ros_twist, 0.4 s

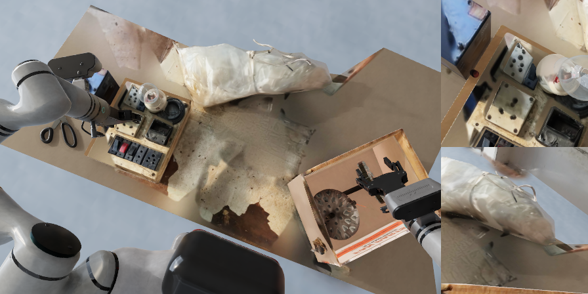R 398 -278 234, 65 36 -67, 66 -71 25, 64. L 300 343 215, 21 -3 -98, 45 -88 12, 63. Camera 124 11 973, 26 10 -96, 35 -94 0

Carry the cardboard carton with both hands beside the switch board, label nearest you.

right_twist: {linear: {x: -0.025, y: -0.014, z: -0.002}, angular: {x: -0.23, y: 0.16, z: 0.18}}
right_gripper: {position: 0.064}
left_twist: {linear: {x: 0.030, y: -0.135, z: 0.028}, angular: {x: -0.03, y: -0.09, z: -0.14}}
left_gripper: {position: 0.064}
